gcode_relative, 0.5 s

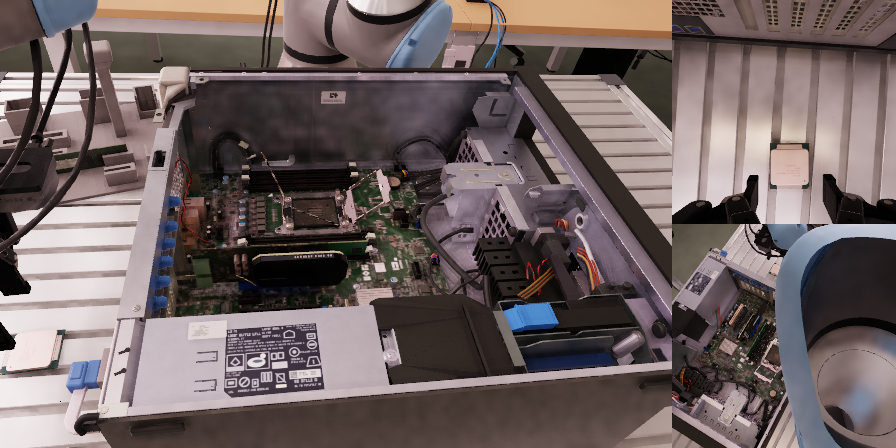R 480 -334 69, 0 0 -100, 100 6 0, 56. Camera 771 -91 474, -68 13 -72, 12 99 7

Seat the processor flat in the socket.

G91 G1 X0.8 Y-0.1 Z-15.4 A-0.1 B0.4 C0.0 S56.6
